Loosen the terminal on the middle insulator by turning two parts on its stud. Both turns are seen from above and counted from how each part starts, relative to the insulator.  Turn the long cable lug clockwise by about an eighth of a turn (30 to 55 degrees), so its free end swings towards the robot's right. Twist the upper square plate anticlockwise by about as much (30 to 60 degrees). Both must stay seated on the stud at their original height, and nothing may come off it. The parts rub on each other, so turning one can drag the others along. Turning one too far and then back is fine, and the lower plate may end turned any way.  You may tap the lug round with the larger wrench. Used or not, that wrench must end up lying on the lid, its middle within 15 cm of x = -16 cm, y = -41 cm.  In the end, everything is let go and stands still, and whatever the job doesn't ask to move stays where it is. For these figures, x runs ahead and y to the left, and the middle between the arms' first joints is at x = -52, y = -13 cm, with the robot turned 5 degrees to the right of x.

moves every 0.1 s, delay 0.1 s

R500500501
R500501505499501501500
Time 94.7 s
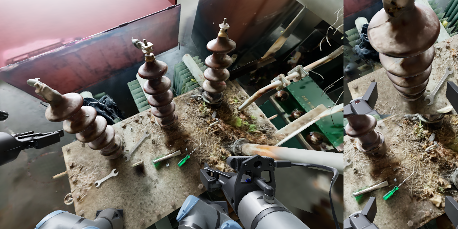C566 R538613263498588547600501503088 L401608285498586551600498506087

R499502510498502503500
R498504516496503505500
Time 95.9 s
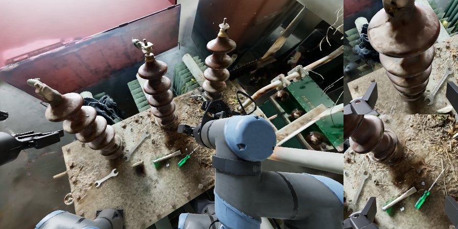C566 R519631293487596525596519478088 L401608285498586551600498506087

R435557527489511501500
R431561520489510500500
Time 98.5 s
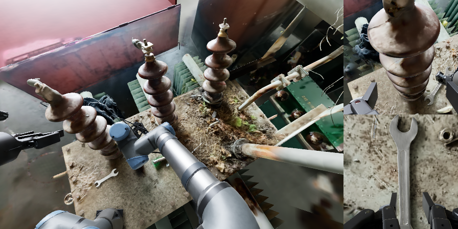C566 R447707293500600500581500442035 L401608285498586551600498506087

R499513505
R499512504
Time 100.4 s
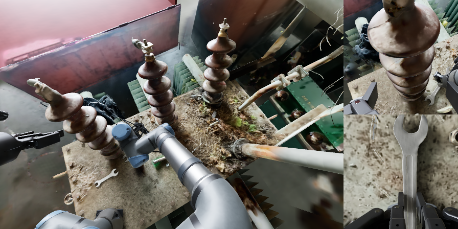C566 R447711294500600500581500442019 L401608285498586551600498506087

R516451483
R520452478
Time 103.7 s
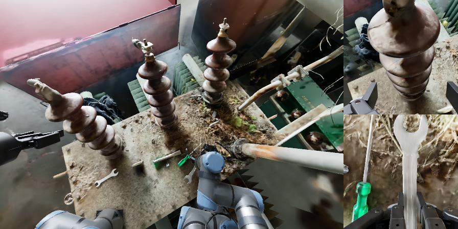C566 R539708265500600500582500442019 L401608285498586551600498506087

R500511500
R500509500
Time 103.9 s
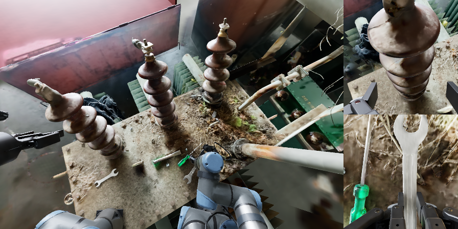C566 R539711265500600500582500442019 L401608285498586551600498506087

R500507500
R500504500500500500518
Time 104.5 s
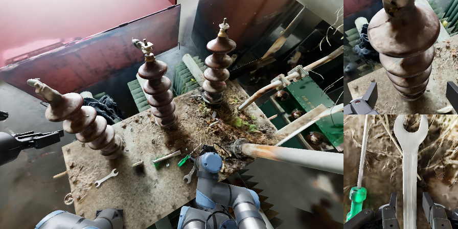C566 R539713265500600500582500442037 L401608285498586551600498506087

hold
hold
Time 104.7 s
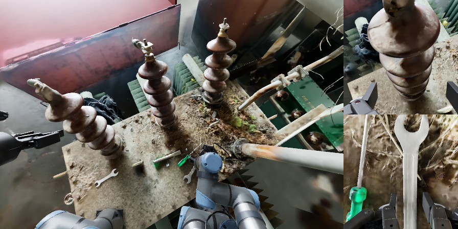C566 R539713265500600500582500442036 L401608285498586551600498506087

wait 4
R500494500500500500518
R500488500500500500518
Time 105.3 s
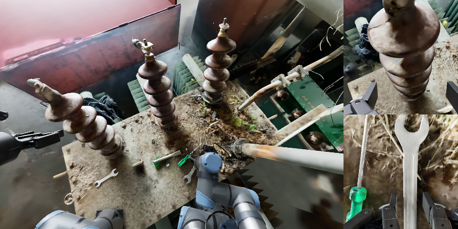C566 R539713265500600500582500442037 L401608285498586551600498506087

R500477501500500499518
R500472501500500499505
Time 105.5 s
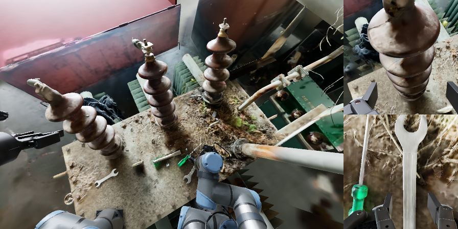C566 R539710265500600500582500442052 L401608285498586551600498506087

R501479501
R501491501
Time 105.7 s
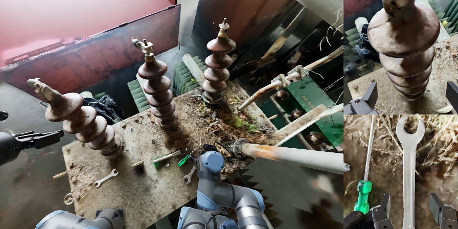C566 R539705265500600500582500442055 L401608285498586551600498506087

hold
hold
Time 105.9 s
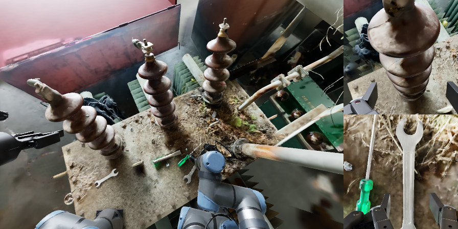C566 R539704265500600500582500442055 L401608285498586551600498506087

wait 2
R495489508503497500500
R490479516506495500500
R483464528510491500500
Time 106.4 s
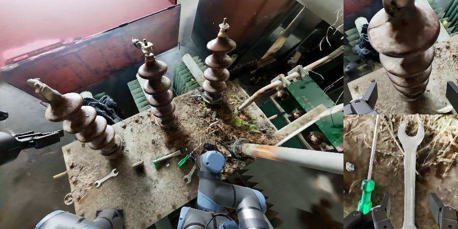C566 R538702267501600502583501443055 L401608285498586551600498506087

R480458534512489501500
R477452539513487501500
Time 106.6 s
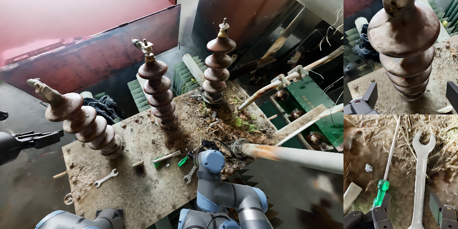C566 R535696272500600509586504448055 L401608285498586551600498506087

R477452538513487501500
R477452539513488500500
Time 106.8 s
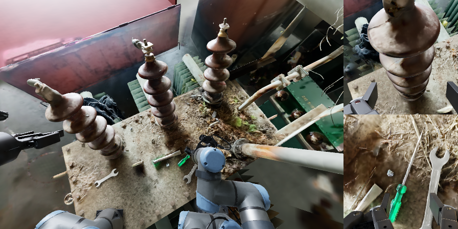C566 R531687279498599517589509456055 L401608285498586551600498506087

R478453538513488500500
R477452539513488500500
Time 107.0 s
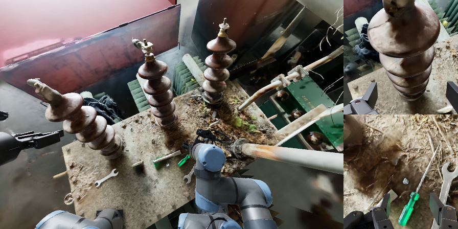C566 R527678286497597525592512464055 L401608285498586551600498506087

R477452538513487500500
R477452538513487500500
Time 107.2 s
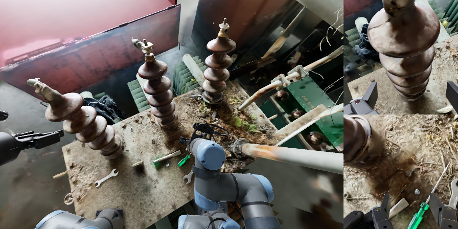C566 R522669293494594532595515472055 L401608285498586551600498506087

R477453538513487500500
R477453539513488501500
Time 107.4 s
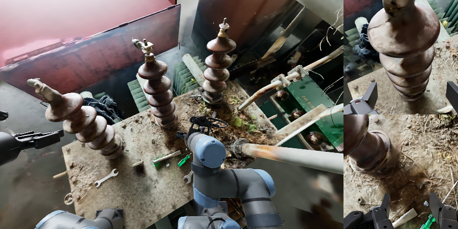C566 R518661300491591540597517482055 L401608285498586551600498506087

R477453539513488501500
R477452538514488501500
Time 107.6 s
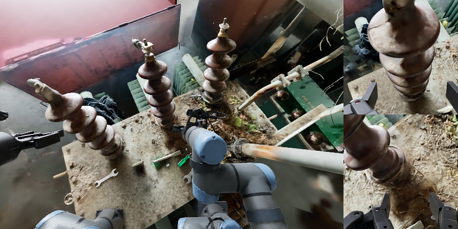C566 R514652307488588546598519491055 L401608285498586551600498506087

R477453538514488500500
R477453538513488500500
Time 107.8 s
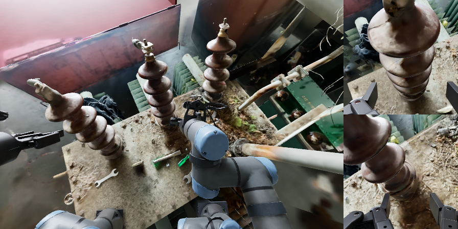C566 R510643314483583553598520500055 L401608285498586551600498506087

R477453539513487500500
R477452538513487500500
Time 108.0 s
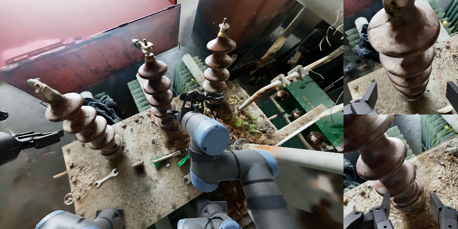C566 R506634321479579558598519509055 L401608285498586551600498506087

R477453538513487500500
R476453538513488500500
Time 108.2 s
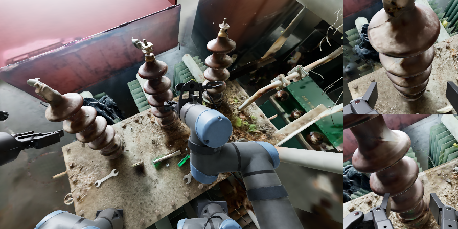C566 R501626328474573563597518519055 L401608285498586551600498506087

R476453538513488500500
R476453538513488501500
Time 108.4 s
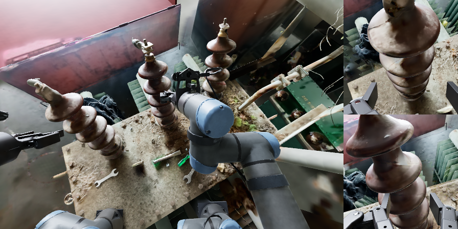C566 R497617335469568566595516528055 L401608285498586551600498506087

R477452538513487501500
R477453538513487500500
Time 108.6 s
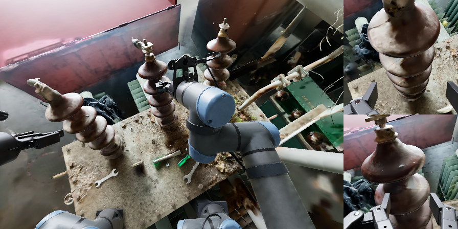C566 R493608342463562569592514536055 L401608285498586551600498506087

R477453539513488500500
R480459535512489500500
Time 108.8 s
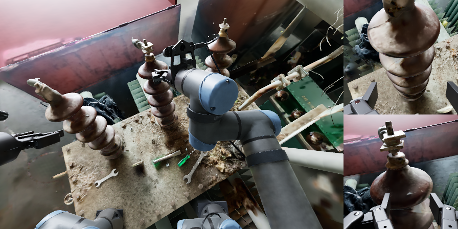C566 R488599349457556571589511545055 L401608285498586551600498506087

R482464530510490500500
R487474521508493500500
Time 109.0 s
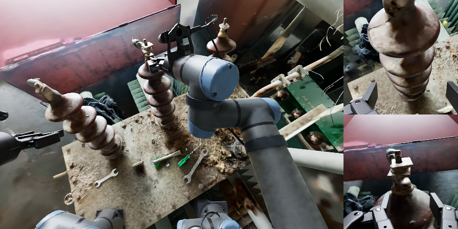C566 R485592355452551572585508551055 L401608285498586551600498506087

R490479517506495500500
R494490508503497500500
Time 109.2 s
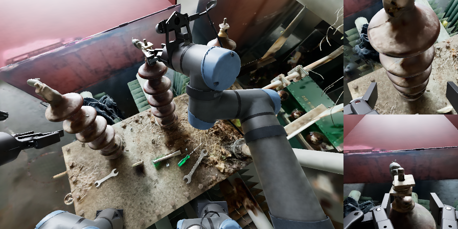C566 R482587359449547572583505555055 L401608285498586551600498506087

R497496504
hold
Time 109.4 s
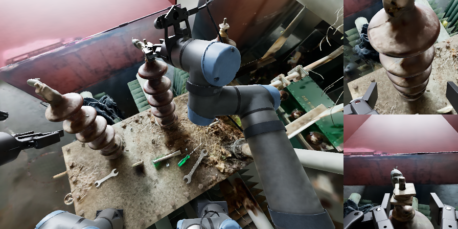C566 R481585361448546572582504557055 L401608285498586551600498506087

hold
hold
